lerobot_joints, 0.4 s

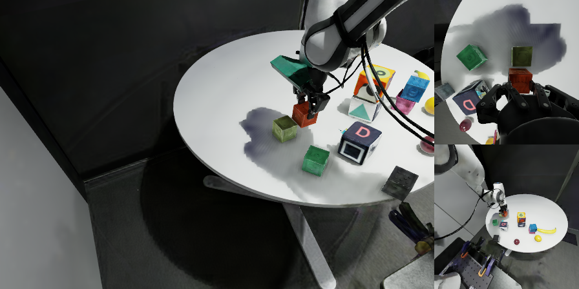R joints 0 53 6 -95 -7 147 103, 658 69 83, -1 2 -100, 100 -5 -1, 49. Camera 149 559 649, 65 -25 -72, -43 -90 -7
{"j1.pos": 0.2, "j2.pos": 52.7, "j3.pos": 5.8, "j4.pos": -95.3, "j5.pos": -6.7, "j6.pos": 147.3, "j7.pos": 102.6, "grip.pos": 55}

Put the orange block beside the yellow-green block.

{"j1.pos": 1.2, "j2.pos": 57.7, "j3.pos": 4.5, "j4.pos": -90.7, "j5.pos": -8.0, "j6.pos": 148.2, "j7.pos": 102.1, "grip.pos": 9}
